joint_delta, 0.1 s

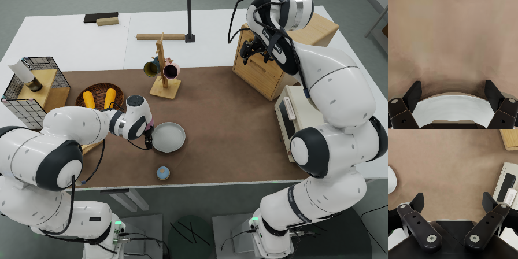R joints 2 0 4 -85 0 86 1, 550 -306 398, 1 5 -100, 14 -99 -5, 88. L joints -5 3 -24 -145 0 149 -120, 419 183 5, 2 -2 -100, 100 6 2, 88. Camera -140 -19 1028, 51 -3 -86, -5 -100 0

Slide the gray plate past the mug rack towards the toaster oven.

L470556492567549469424500
